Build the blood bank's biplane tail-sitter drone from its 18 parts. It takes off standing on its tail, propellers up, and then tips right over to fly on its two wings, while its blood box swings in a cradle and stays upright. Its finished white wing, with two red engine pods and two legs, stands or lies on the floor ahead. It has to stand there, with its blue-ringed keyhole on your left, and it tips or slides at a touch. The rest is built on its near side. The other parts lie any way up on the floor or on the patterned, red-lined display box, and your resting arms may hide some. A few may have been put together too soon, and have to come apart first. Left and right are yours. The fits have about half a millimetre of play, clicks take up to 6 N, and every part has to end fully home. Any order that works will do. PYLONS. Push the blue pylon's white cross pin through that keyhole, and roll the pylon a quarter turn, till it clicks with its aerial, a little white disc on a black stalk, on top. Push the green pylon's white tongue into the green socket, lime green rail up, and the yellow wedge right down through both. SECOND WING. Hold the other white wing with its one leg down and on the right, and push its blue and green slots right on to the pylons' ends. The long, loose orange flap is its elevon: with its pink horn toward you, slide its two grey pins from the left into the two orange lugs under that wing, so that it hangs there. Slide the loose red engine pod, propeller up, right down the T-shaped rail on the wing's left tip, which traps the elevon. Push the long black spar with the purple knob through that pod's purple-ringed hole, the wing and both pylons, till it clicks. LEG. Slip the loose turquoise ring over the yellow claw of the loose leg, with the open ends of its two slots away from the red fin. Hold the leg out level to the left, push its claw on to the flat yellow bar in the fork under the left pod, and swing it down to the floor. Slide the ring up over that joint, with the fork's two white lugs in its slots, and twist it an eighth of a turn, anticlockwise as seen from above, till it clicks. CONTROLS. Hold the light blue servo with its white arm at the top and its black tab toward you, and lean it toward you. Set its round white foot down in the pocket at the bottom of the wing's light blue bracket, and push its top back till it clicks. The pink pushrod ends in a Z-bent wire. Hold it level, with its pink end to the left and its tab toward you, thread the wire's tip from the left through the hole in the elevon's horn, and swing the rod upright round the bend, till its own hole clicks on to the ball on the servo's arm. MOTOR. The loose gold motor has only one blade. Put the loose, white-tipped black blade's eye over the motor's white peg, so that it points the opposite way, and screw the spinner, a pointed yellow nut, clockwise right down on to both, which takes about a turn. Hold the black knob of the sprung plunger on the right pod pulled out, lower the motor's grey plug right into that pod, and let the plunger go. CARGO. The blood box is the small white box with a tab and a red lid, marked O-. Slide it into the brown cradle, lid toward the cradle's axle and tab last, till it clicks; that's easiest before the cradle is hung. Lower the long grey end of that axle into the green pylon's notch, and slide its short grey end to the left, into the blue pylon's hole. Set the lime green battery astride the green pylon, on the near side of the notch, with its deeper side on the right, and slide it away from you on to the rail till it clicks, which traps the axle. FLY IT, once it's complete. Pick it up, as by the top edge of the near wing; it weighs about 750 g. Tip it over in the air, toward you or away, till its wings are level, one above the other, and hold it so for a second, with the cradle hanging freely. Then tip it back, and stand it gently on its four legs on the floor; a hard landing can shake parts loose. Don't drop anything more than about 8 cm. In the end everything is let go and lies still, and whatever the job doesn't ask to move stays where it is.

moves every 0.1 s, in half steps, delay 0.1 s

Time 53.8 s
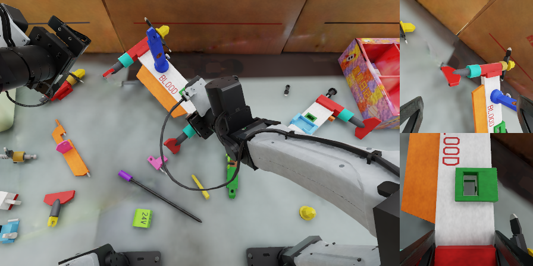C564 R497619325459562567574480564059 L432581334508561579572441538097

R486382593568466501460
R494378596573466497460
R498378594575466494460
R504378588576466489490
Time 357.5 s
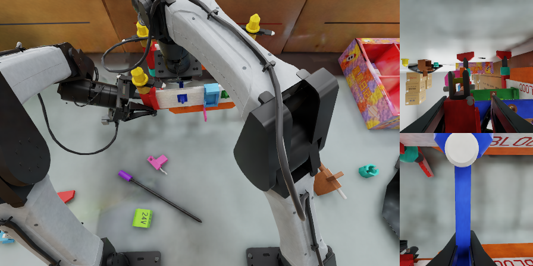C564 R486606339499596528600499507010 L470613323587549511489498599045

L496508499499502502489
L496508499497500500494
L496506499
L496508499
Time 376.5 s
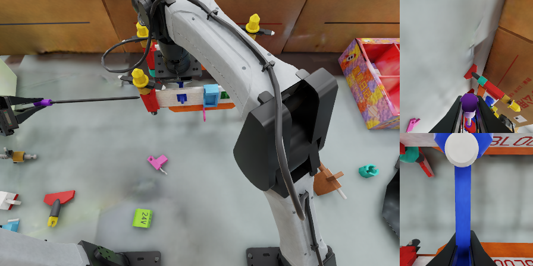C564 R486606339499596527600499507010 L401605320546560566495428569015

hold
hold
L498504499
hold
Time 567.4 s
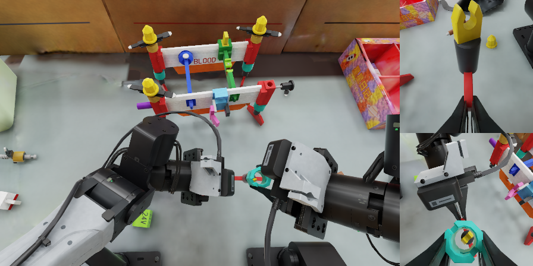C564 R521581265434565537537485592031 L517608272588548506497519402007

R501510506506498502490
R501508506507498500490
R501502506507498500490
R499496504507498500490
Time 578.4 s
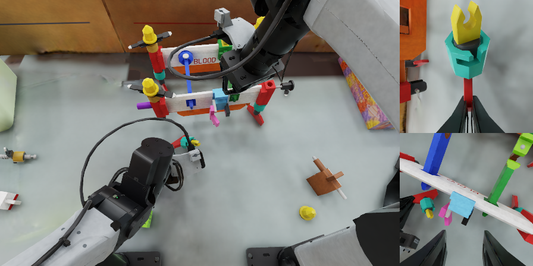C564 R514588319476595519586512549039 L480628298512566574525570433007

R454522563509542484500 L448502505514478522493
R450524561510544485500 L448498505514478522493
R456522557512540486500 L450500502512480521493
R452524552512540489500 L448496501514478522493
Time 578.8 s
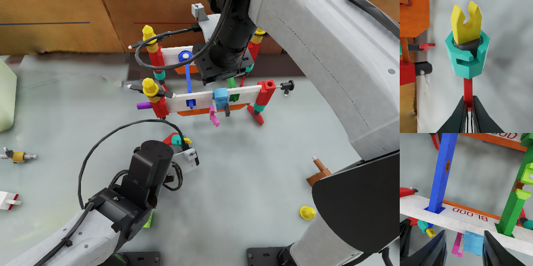C564 R504591327484596523593507535039 L474628299499563578523576439007

R447524551514540490500 L442496499514476525493
R455520544516536491500 L448496498514478522493
R461520539516532491500 L446494497514476522493
R470518533515530493500 L443490494514474525493
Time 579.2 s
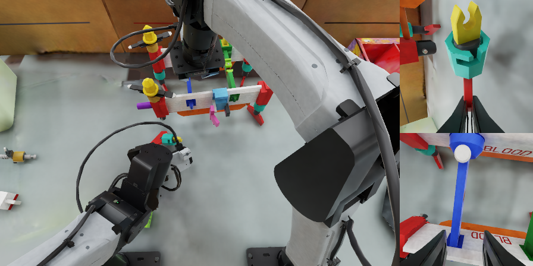C564 R493595333490595528597504522039 L467627299486558580521581445007

R487510530513524492500 L440488492516474526493
R498506523512516494500 L439486489515474528493
R507504517510512492500 L443486487513476524493
R509502516507510493500 L449484489512476521493
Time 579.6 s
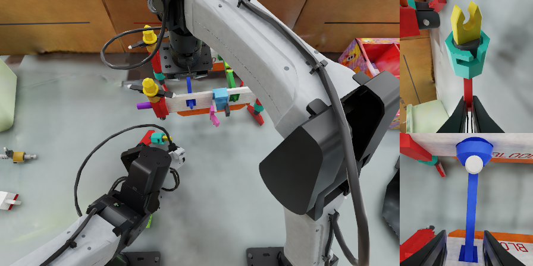C564 R490596335492595531599503515039 L460626299471552581517586451007

R510504514507508493500 L455486498511478520493
R509504511507506493500 L461486507510480517493
R508504510505504493500 L466488518509482516493
R505506506503502495500 L469482527510484514493
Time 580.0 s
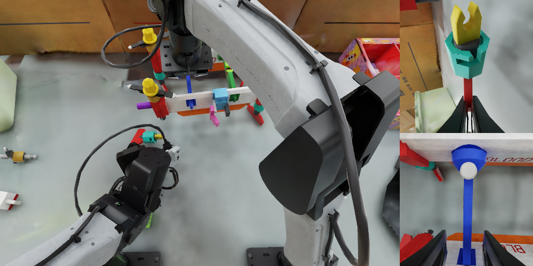C564 R490596336494594534599502512039 L455625299461547579513588454007

R502508501 L475474536514484512493
R500508500 L477470540515484510493
R500508497 L478472538515486510493
R500504497 L475476536512484511493
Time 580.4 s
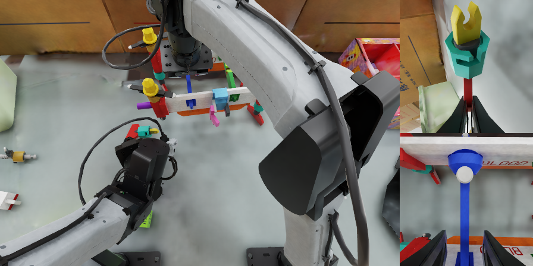C564 R491596337496593536599500511039 L451625303453544577511589456007

L474480533512486511493
L477480530512486511493
L478482524511488508493
L490480518511490505493
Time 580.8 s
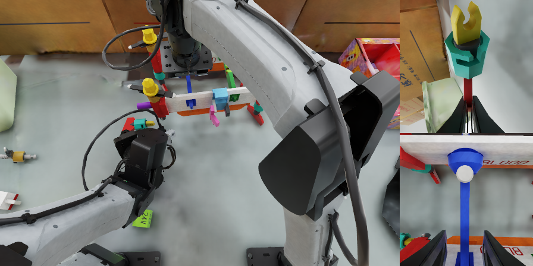C564 R491596337496593535599500511039 L448624308448540575509590458007

L501480513509492504493
L509484509508492503493
L511490505508494503493
L513496499503494502493
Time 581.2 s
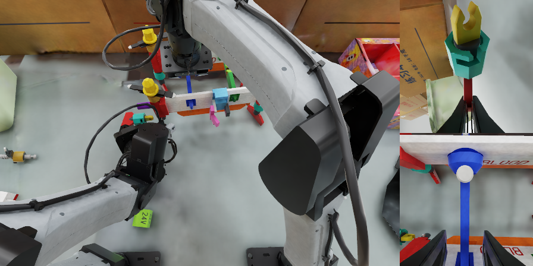C564 R491596337496593535599500511039 L449622311446538575509591460007

L506498495503494502493
L501494496504494501493
L496496495504494501493
L496498495503494502493
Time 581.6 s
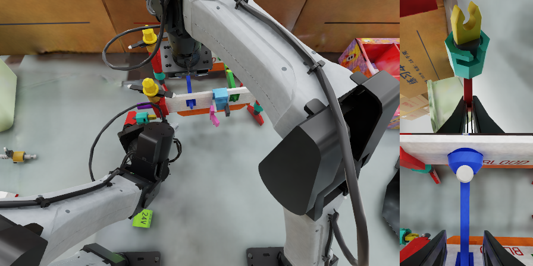C564 R491596337496593535599500511039 L450622311446537575508592461007

L496498495503494502493
L496498495503494502493
L498498496
hold
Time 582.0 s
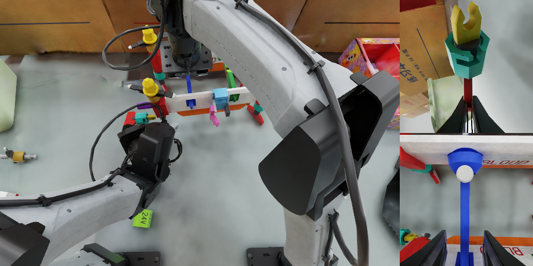C564 R491596337496593535599500511039 L450622311444536574508592461007

hold
hold
hold
hold
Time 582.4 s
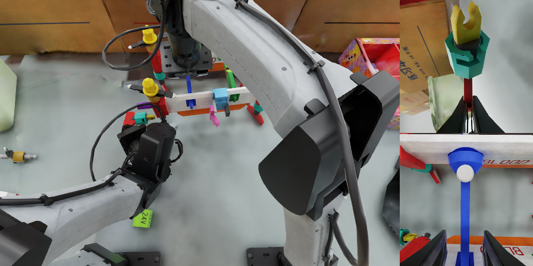C564 R491596337496594535599500511039 L450622310443536574508592462007

hold
R501514506
R503526509
R501530513500502500500
R499516516
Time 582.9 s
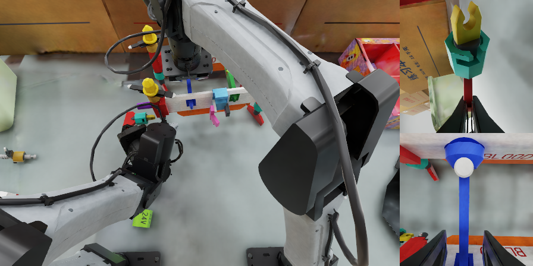C564 R491600336498594533599499511039 L450622310443536574508592462007

R495508518
R497508518
R499510516
R499512516
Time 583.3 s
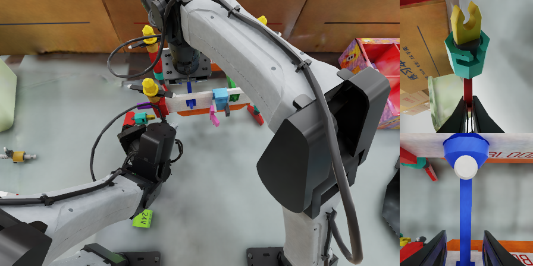C564 R491602337498594533599499511039 L450622310443536574508592462007

R499512519
R499512519
R500508517
R501502516
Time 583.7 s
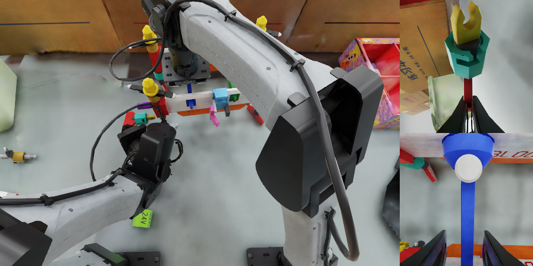C564 R490605337497594533599499511039 L450622310443536574508592462007

R502498514503500502482
R504496512503500502482
R504496512503500502491
R504496512
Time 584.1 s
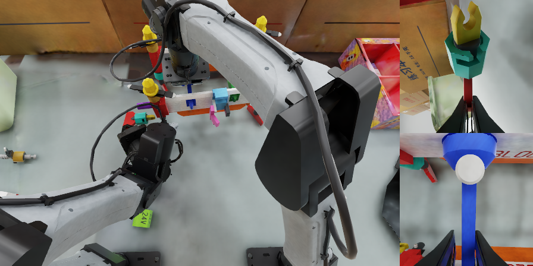C564 R490605338497594533599499511022 L450622310443536574508592462007

R502496511
R501496508
R499498504502500501488
R499498502502500501488
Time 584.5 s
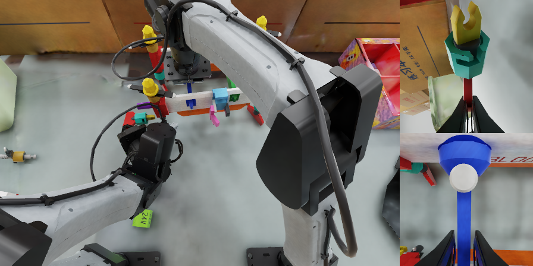C564 R491605339497594534599500511019 L450622310443536574508592462007

R499498502500500500494
hold
hold
hold
R497498500500500500490
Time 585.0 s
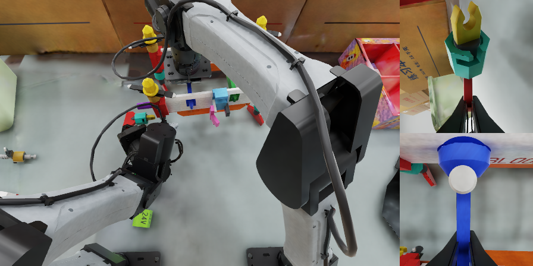C564 R491605339497594534599500511010 L450622310443536574508592462007

R497498500500500500490
R498498499502500501491
hold
hold
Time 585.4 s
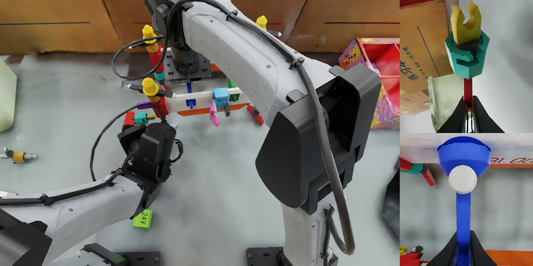C564 R491605339497594534599500511010 L450622310443536574508592462007

hold
hold
hold
hold
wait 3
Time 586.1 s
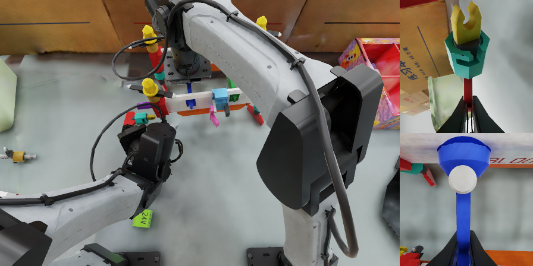C564 R491605339496594534599500511010 L450622310443536574508592462007

hold
R500498503497500500491 L500494500
R499498504496500499491 L500490503496500502493
R497496508493500500491 L502484504493500503493
R498494510491500499491 L500482503492502504493
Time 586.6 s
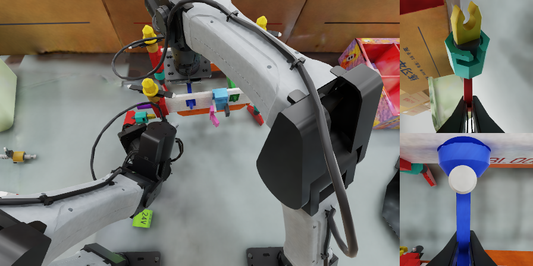C564 R491605339497594534599500511010 L450621311443536574508592462007

R498494510490500500491 L498484499492502504493
R499494509490498500491 L496488495489502505493
R499494509490498500491 L496488495488500506493
R499492509490498500491 L495484497489500505493
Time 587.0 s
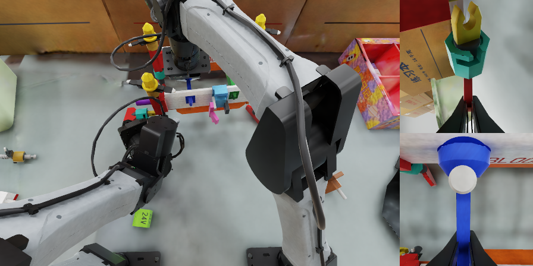C564 R490605341497596529599500511010 L451618312443537574507591460007

R500496507493500500491 L495490494491500503493
R501498506 L493496493492500504493
L494502491493500503493
L493500493
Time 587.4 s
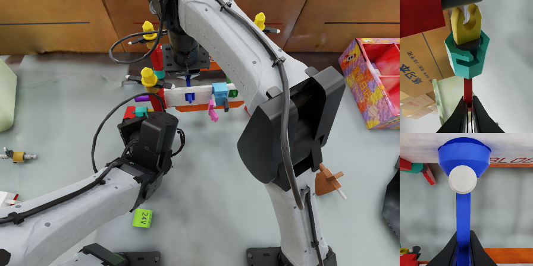C564 R490604341498596527599500510010 L451617313443538573505590457007

L495498494
L493498495
L495498497
L497498498
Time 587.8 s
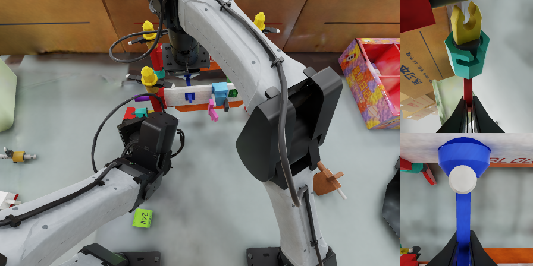C564 R490604342497597526599500510010 L451617312443539573505590456007

hold
hold
hold
hold
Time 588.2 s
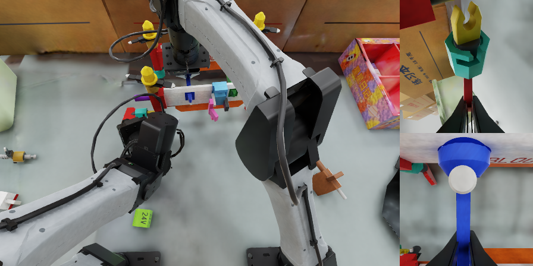C564 R490604342497597526599500510010 L451617312443539573504589455007

L493496503502498501493
L489492505502496501493
L497492505
L504492505
L505496503
hold
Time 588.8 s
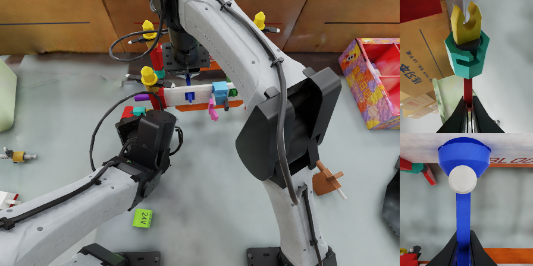C564 R490604342497597526599500511010 L450616312443539572505590456007

hold
hold
L507500500
L512500501
L512502501
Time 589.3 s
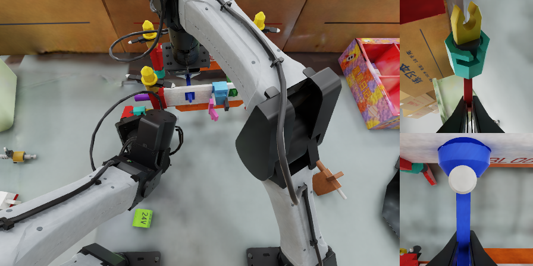C564 R490604342497597526599500511010 L450616313442539572505590456007

L507504500
L504506498
L504504498
L506504499
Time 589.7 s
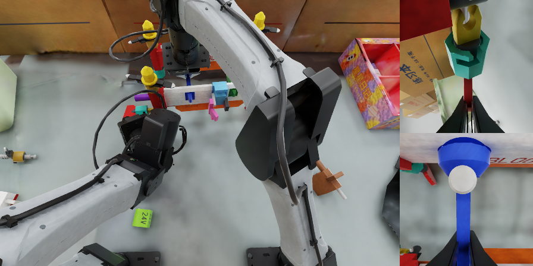C564 R490604342497597526599500511010 L452616313443538572505590456007

L506504499
L504504498
L504504498502496501493
L504504498503498502493
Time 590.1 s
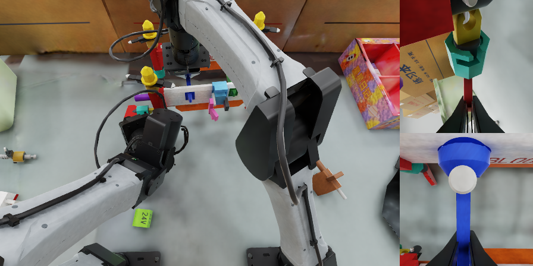C564 R490604342497597526599500511010 L452616313442538572505590456007

L504504498504498505493
L504502501502500501493
L506500502
L504500501
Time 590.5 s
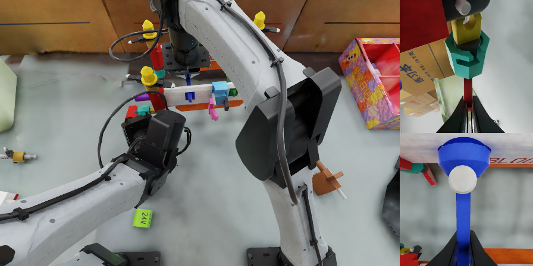C564 R490604342497597526599500511010 L453616313442537572504590457007

L504500501
hold
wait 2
L506500499498498499493
L508500499498494499493
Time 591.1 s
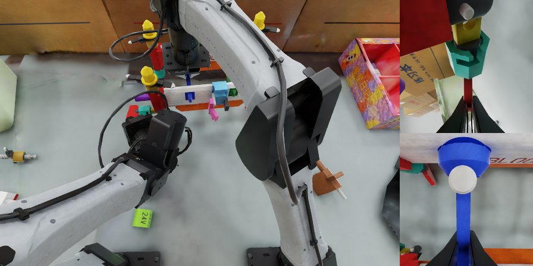C564 R490604342497597526599500511010 L454616313442537572505590457007

L513500499502498501493
L514500500505502503493
L513500502501504498493
L509502504497504493493
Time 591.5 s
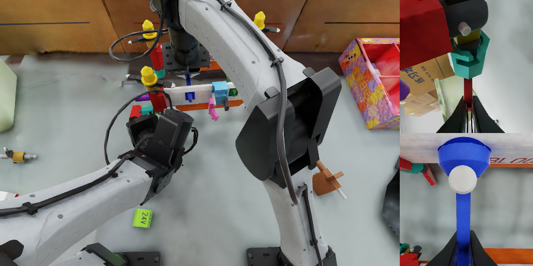C564 R490604342497597526599500511010 L456616313442537572504590457007

L507502505497502493493
L505502503497502493493
L503502502
L503502502
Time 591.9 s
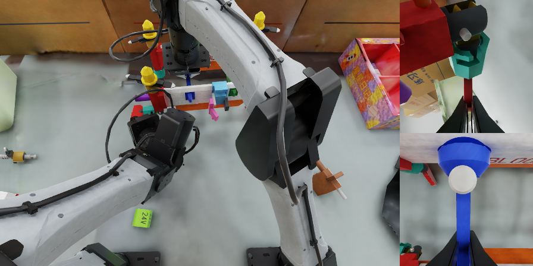C564 R490604342497597526599500511010 L456616313442538572505590456007

L503502502
L503502502
L503500502
L503500502
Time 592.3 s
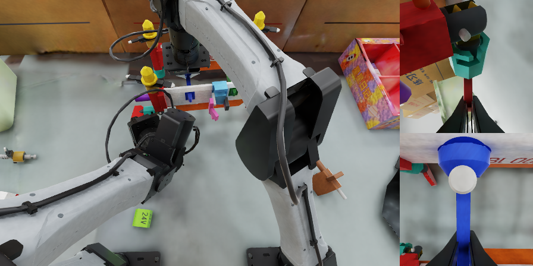C564 R490604342497596526599500511010 L457616313442539572505589455007

L505498503
L505498503
L503498502
L503498502
L503498502
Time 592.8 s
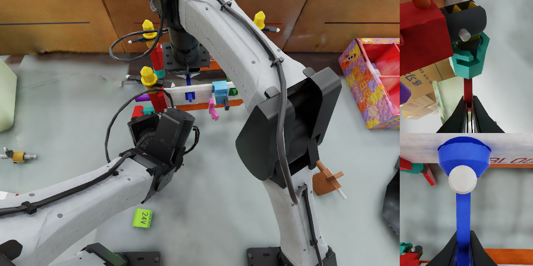C564 R490604342497596526599500511010 L457617313443540572506589455007

hold
hold
L499506502502500490493
L496514499503498478493
L496520499505498469493
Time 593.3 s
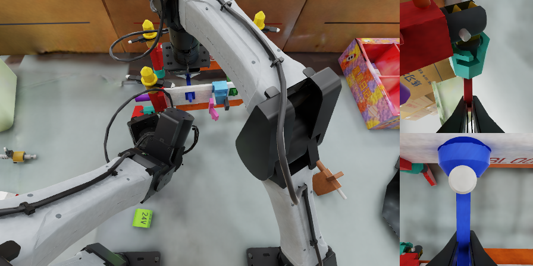C564 R490604342497596526599500511010 L457617314444541572508589455007

L500524497505500462493
L502526497507500459493
L502528497508500457493
L504528498508498457493
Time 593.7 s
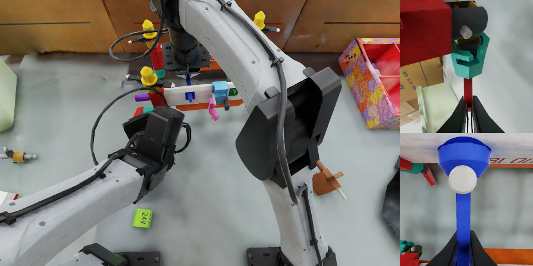C564 R490604342497596526599500511010 L456620314452550572523587456007

L506528499508498457493
L508526499507500459493
L508526499507500459493
L508526499509500460493
